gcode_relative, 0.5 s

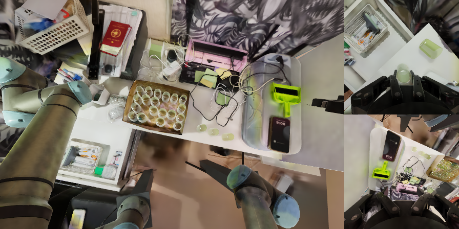R 373 -365 401, 46 2 -89, 1 100 3, 88. L 578 540 54, 0 0 -100, 89 46 1, 42. Camera 324 127 722, 19 -11 -98, -14 -99 8

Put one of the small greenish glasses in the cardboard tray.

T2 G91 G1 X-6.1 Y-9.4 Z48.8 A0.1 B0.2 C0.0 S1.3
